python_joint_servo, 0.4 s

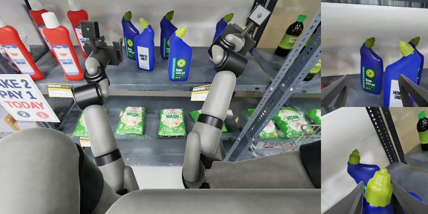R joints 4 -37 -3 -125 -17 32 18, 647 -220 203, 89 -45 -1, -42 -81 -41, 35. L joints 9 -8 14 -138 -4 31 -30, 617 227 189, 96 -19 18, -20 -98 1, 65. Torso joints 560. Base. Camera 66 60 419, 70 0 -71, 0 -100 0
right.servo_j([0.073, -0.641, -0.060, -2.188, -0.288, 0.557, 0.307])
right.gripper.move(0.035)
left.servo_j([0.152, -0.146, 0.239, -2.403, -0.067, 0.533, -0.532])
left.gripper.move(0.065)
torso.move(0.560)
base.move(0.000, 0.000, 0.000)

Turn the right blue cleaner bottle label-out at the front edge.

right.servo_j([0.092, -0.643, -0.108, -2.216, -0.294, 0.567, 0.309])
right.gripper.move(0.066)
left.servo_j([0.144, -0.288, 0.063, -2.357, -0.081, 0.575, -0.331])
left.gripper.move(0.066)
